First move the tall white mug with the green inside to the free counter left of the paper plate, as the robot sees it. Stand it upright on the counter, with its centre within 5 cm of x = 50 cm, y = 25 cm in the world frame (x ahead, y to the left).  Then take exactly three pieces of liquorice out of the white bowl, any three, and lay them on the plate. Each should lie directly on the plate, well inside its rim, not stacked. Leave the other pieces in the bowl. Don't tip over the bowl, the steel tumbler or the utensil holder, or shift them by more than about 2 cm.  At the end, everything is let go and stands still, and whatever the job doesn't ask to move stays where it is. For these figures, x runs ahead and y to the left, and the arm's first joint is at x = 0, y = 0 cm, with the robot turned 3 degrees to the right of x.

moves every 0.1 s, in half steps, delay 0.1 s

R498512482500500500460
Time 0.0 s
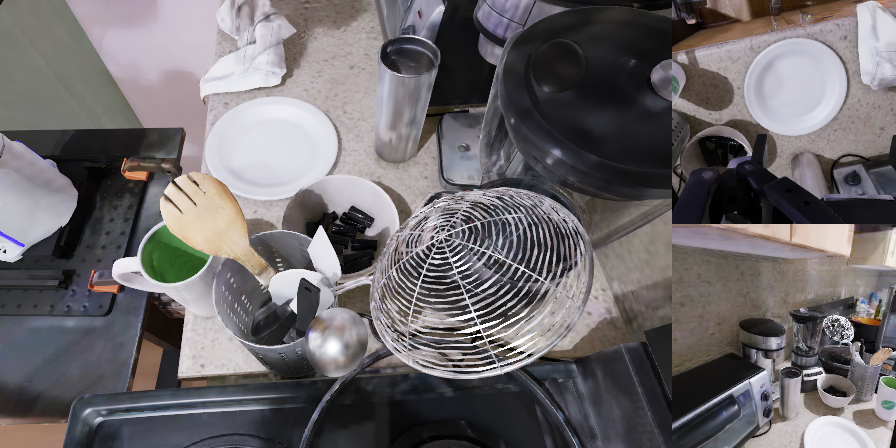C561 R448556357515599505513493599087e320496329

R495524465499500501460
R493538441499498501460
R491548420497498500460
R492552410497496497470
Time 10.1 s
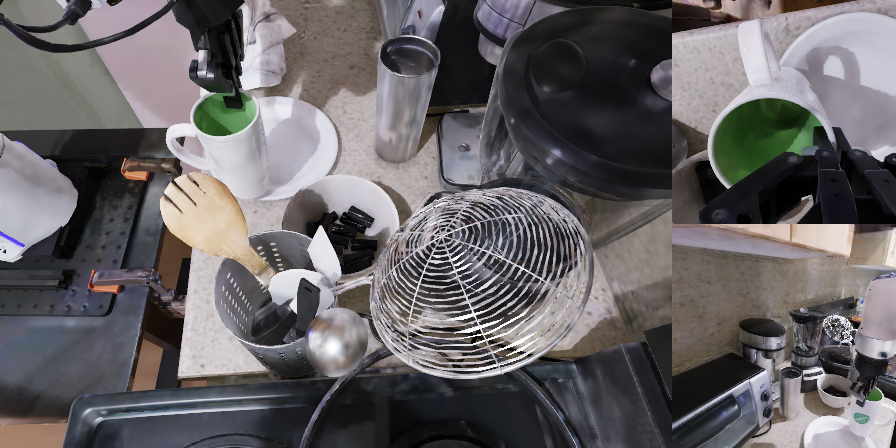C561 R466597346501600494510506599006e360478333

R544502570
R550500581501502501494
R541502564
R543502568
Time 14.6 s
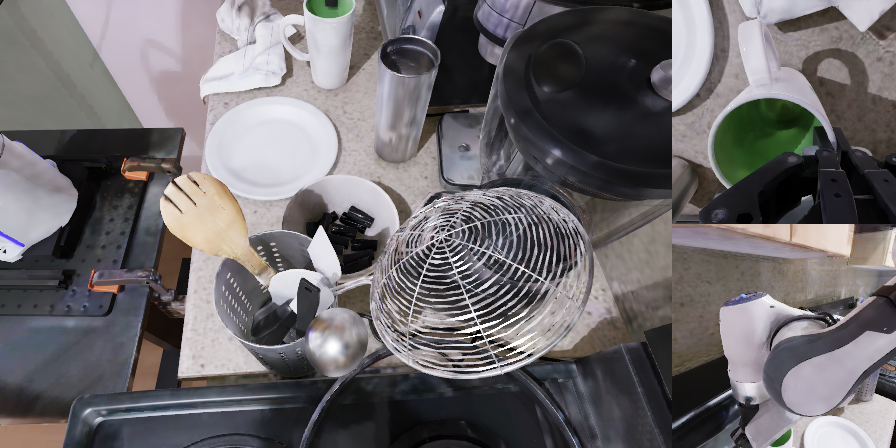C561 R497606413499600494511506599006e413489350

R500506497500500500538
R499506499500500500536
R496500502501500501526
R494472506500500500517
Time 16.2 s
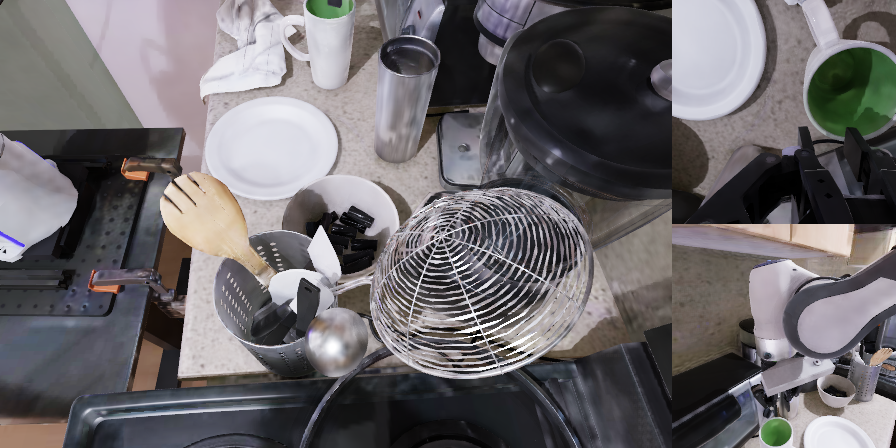C561 R500593393498600492538508592029e403483344

R470488421504536501500
R470490419504538501500
R473492430504534501500
R473492424506536500500
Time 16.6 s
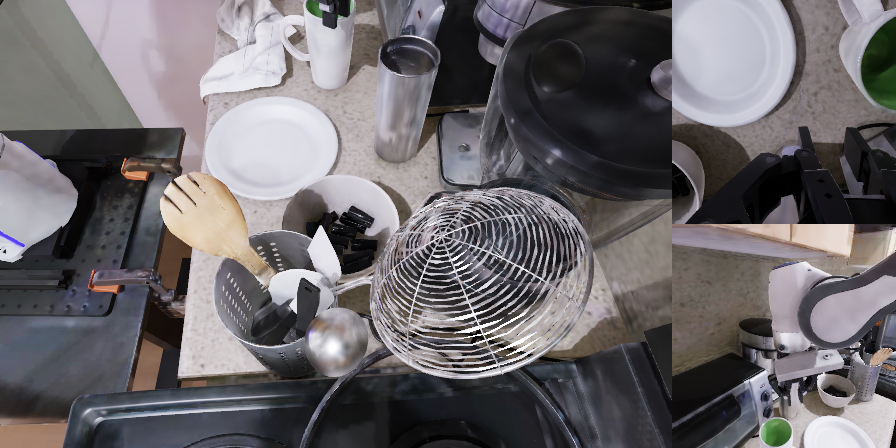C561 R499593381496600492554509584029e400481341

R476492421506540500500
R476492433506536500500
R476492427506536500500
R476492424506538500500
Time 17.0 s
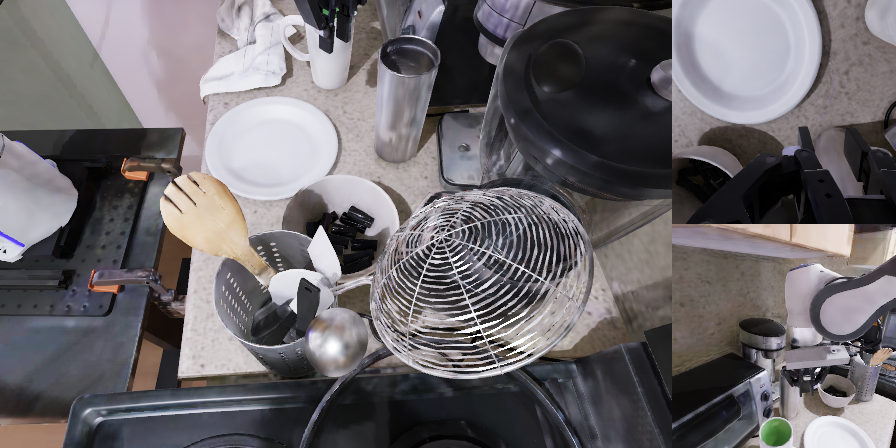C561 R498594368495600493568509572029e397480338

R476492435506534500500
R476494430506536500500
R477496426507540498500
R479496438507534498500
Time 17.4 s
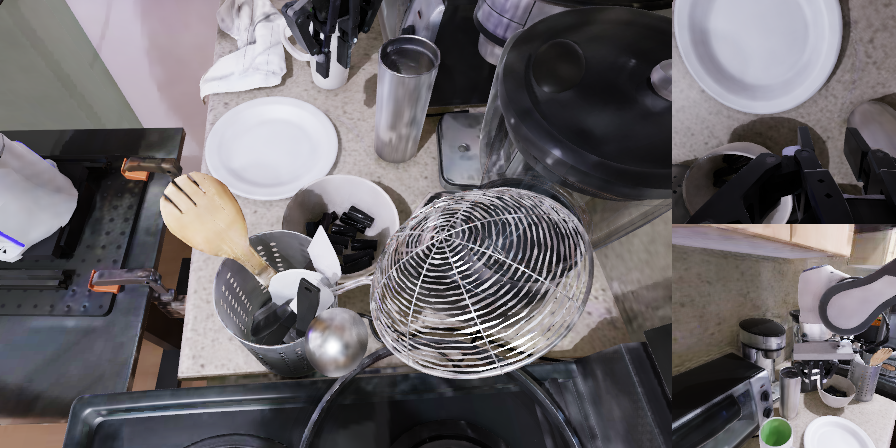C561 R498594356494600493580509559029e395479336

R480502434506538500500
R480506431506540500500
R483504448506534500500
R485512444506536500500
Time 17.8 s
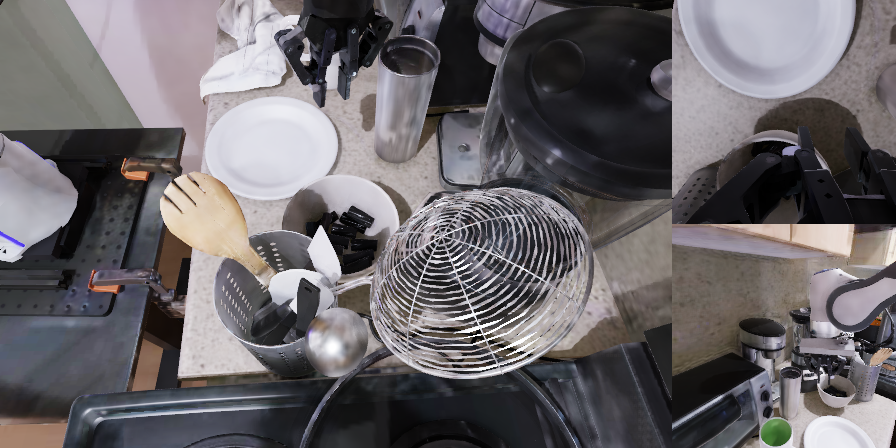C561 R497595346493600495589509545029e394479334

R487518441504540501500
R488516455504534501500
R492528451504536504500
R497538448504540504500
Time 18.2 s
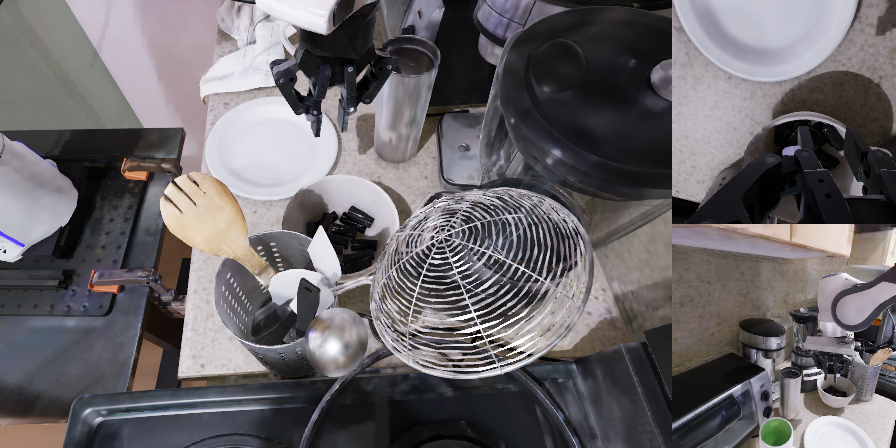C561 R496598334492600496596509526029e394479332

R499536460504532504500
R503546456503536506500
R506550459503536506500
R508544466504532504500
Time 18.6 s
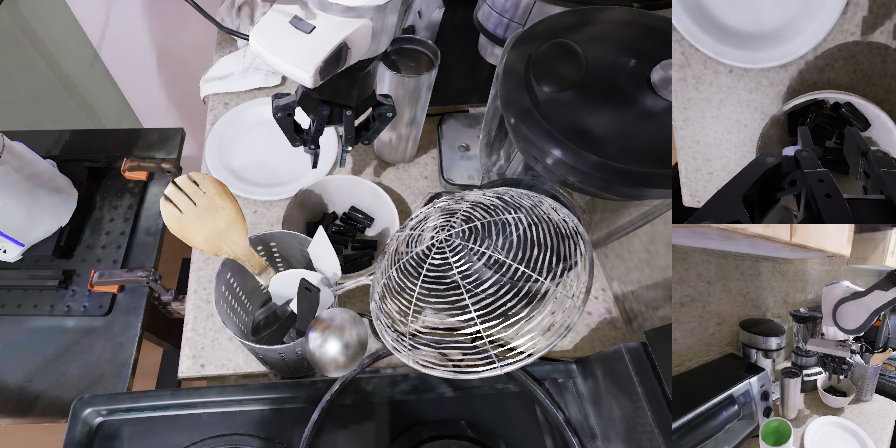C561 R496604326489599496599511509029e398480330

R509544473504524507500
R508540483503518508500
R508536491503514511500
R510530496503512508500
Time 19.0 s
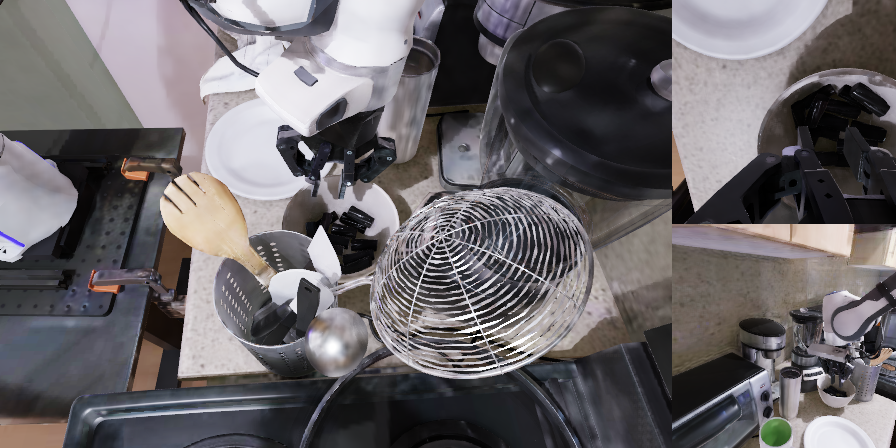C561 R496612320485599497599515497029e404482329

R508522497503508508500
R506516500503506508500
R503512500503504508500
R500512500504502510500
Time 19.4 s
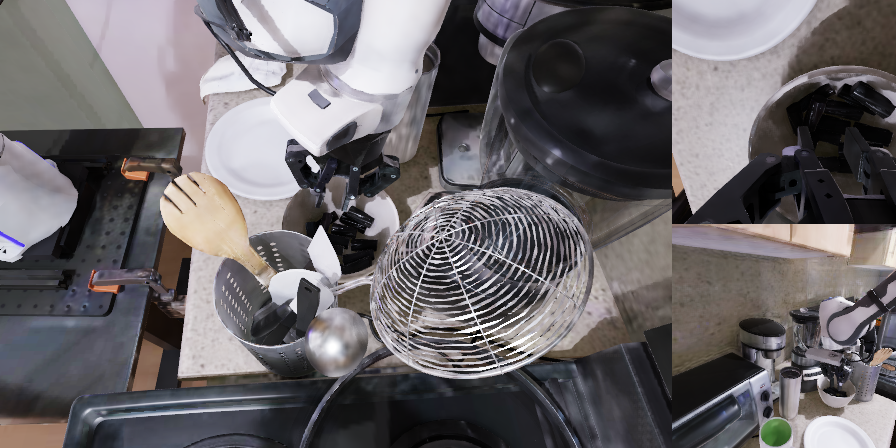C561 R497616319483598497598517494029e409485329

R497512500503502511500
R496512502503502511500
R496506502503500511500
R496498502503500508500
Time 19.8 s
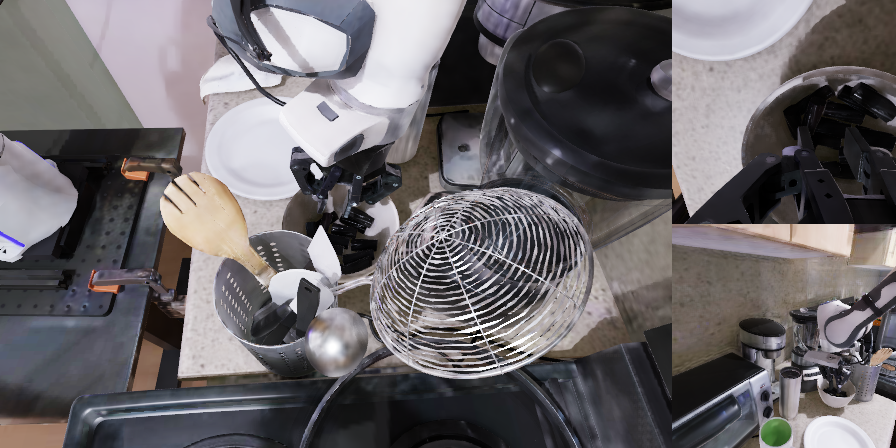C561 R497619319480598497598520494029e412486328

R494492503503500508500
R494490503503500506500
R494488503503500506500
R493490504503500506500
